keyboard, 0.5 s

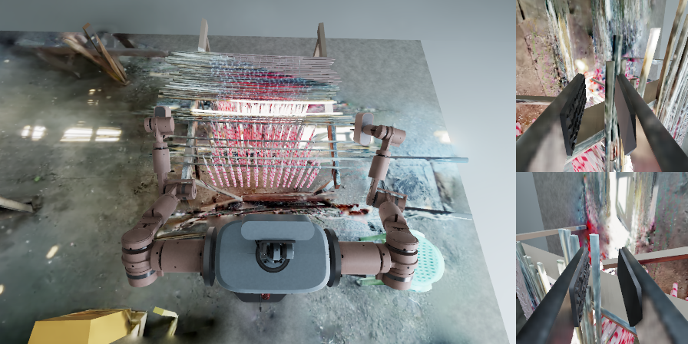R 530 1191 731, 2 82 58, -1 58 -82, 23. L -434 1165 739, -4 81 58, 8 -57 81, 23. Camera 1908, 2 93 36, 100 -2 0

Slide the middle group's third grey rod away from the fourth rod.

R> a2 w4 x2 L> d1 w5 x1
